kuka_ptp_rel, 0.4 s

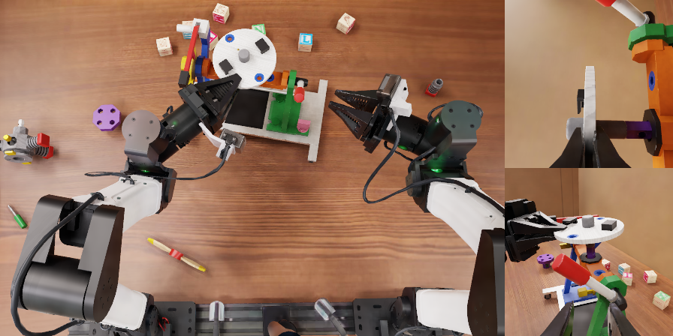R joints -2 88 33 53 -63 -2, 358 -111 231, 48 88 -2, 88 -48 0, 23. L joints -11 97 34 68 41 89, 397 66 230, 62 -78 8, 9 -3 -100, 7. Camera 37 35 886, 30 0 -95, -1 -100 -1

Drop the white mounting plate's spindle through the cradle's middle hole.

R: GRIP(22.1)
L: PTP_REL {A1 0.40, A2 1.29, A3 0.19, A4 0.88, A5 1.70, A6 -0.03}
L: GRIP(0.0)
